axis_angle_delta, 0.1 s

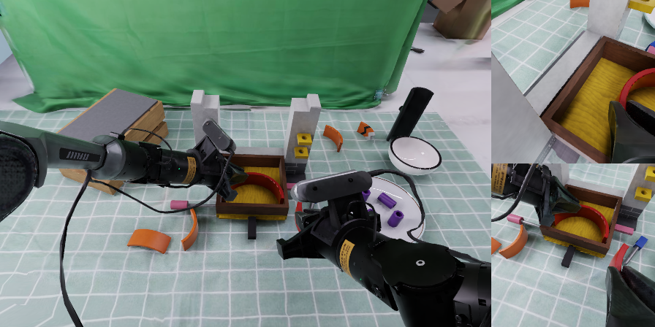R 260 -71 135, 73 26 -63, 33 -94 -1, 7. L 417 30 52, 41 -70 -58, -86 -51 1, 8. Camera 12 29 517, 69 -2 -73, 1 -100 3

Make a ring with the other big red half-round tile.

right position: 0.0 0.0 0.0; rotation: -0.49 0.59 -0.64 0.1; gripper: 0.0
left position: -0.1 0.2 0.2; rotation: 0.05 -0.41 -0.91 0.5; gripper: 0.0
